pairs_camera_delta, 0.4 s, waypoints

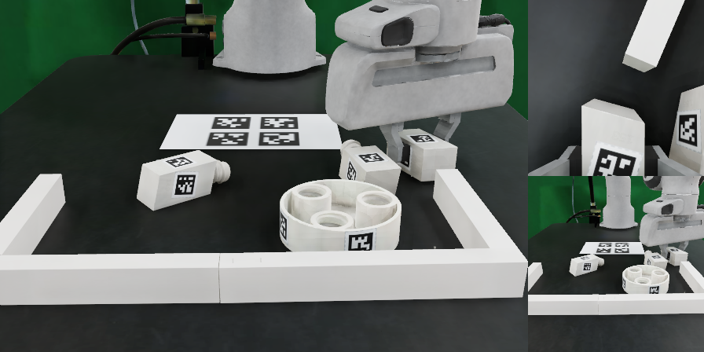R 157 -30 658, 1 92 39, -91 16 -37, 33. Camera 257, -1 -92 -39

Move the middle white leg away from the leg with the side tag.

position x=+0 y=+3 z=+1 rotation rx=-0.1 ry=-0.1 rz=+0.0 grip=+14
